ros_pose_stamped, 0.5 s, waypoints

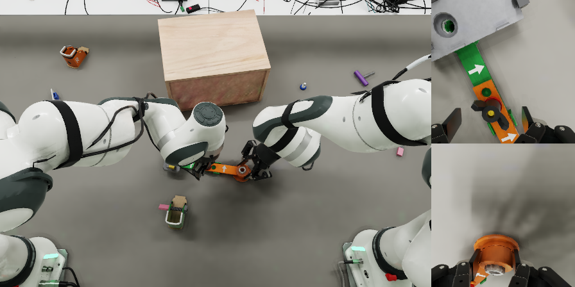R 273 -129 23, -18 50 -85, -94 -34 0, 47. L 292 -5 43, 0 0 -100, 83 -56 0, 80. Camera -60 -3 1028, 40 -3 -92, -3 -100 2
right_pose: {position: {x: 0.2726, y: -0.1286, z: 0.0227}, orientation: {x: -0.787, y: 0.551, z: 0.228, w: 0.159}}
right_gripper: {position: 0.0468}
left_pose: {position: {x: 0.2922, y: -0.0053, z: 0.0428}, orientation: {x: -0.884, y: -0.467, z: -0.002, w: 0.000}}
left_gripper: {position: 0.0799}

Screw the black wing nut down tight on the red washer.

right_pose: {position: {x: 0.2727, y: -0.1287, z: 0.0227}, orientation: {x: -0.787, y: 0.551, z: 0.228, w: 0.159}}
right_gripper: {position: 0.0068}
left_pose: {position: {x: 0.2919, y: -0.0051, z: 0.0429}, orientation: {x: -0.884, y: -0.467, z: -0.002, w: 0.000}}
left_gripper: {position: 0.0229}
